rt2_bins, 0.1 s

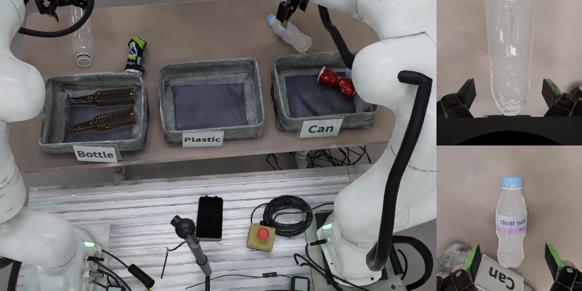R 621 -304 95, -1 -1 -100, 66 -75 0, 87. L 657 367 110, 0 0 -100, 13 -99 0, 87. Camera -188 -17 1033, 39 -3 -92, -7 -100 0

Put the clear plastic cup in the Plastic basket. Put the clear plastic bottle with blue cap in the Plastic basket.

0 128 128 128 128 128 128 1 128 128 128 128 128 128 0
